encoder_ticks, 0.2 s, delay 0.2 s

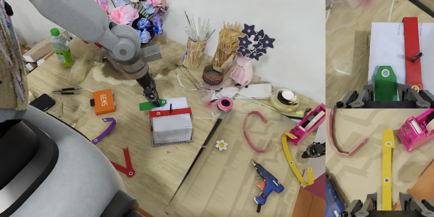R joints 46 33 -113 76 69 -36 -38, 529 -438 114, 18 15 -97, 64 -77 0, 31. L joints 131 57 -67 -107 -116 31 -9, 460 85 118, 20 -25 -95, -77 -64 0, 34. Camera -14 -225 848, 50 31 -81, 52 -85 0
2571,2420,758,2913,2834,1636,1619,31,3542,2695,1287,829,730,2397,1949,34

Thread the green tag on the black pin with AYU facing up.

2571,2420,758,2913,2834,1636,1619,33,3509,2773,1343,857,679,2383,1987,30
